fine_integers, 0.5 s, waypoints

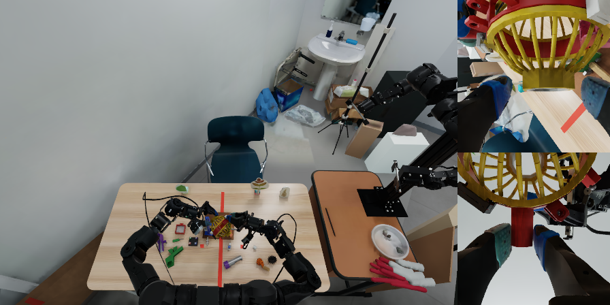R 331 -61 313, 39 89 -23, -67 45 59, 16. L 336 12 275, -2 -80 -60, -35 57 -74, 59. Camera -68 -62 1273, 62 0 -78, -1 -100 -1
33103,-6145,31312,-4975,19315,12413,1553,33612,1209,27451,4665,-26262,13034,5921

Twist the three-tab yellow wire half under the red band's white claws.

32669,-7336,30725,-3444,19459,12847,0,32408,7577,27460,9899,-23379,14659,7460
